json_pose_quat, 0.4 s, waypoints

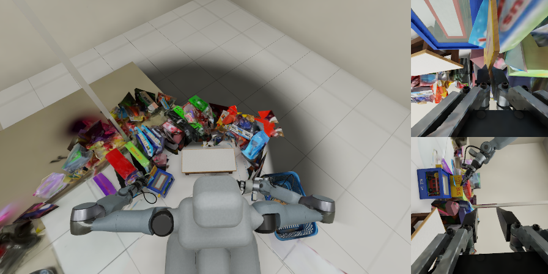R 257 -67 369, 18 98 0, 0 0 100, 30. L 369 443 219, 69 -33 -65, 44 90 0, 4. Camera -85 35 1647, 47 -1 -88, -3 -100 -1
{"right": {"position": [0.257, -0.067, 0.369], "rotation": [0.061, 0.063, 0.704, 0.705], "gripper": 0.030}, "left": {"position": [0.369, 0.443, 0.219], "rotation": [0.409, 0.204, 0.885, -0.092], "gripper": 0.004}}

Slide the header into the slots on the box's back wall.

{"right": {"rotation": [0.061, 0.063, 0.703, 0.706]}, "left": {"position": [0.368, 0.444, 0.206], "rotation": [0.407, 0.205, 0.885, -0.091], "gripper": 0.000}}
